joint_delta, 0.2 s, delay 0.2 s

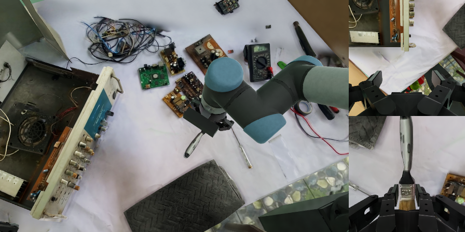R joints -164 -76 122 -136 -90 -104, 418 -124 65, 0 0 -100, 86 51 0, 28. L joints -204 -116 116 -89 -89 18, 330 390 315, -1 3 -100, -67 -74 -1, 85. Camera 186 91 853, 35 -15 -93, -40 -92 0

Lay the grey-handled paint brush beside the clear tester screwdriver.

R358327584588499117472
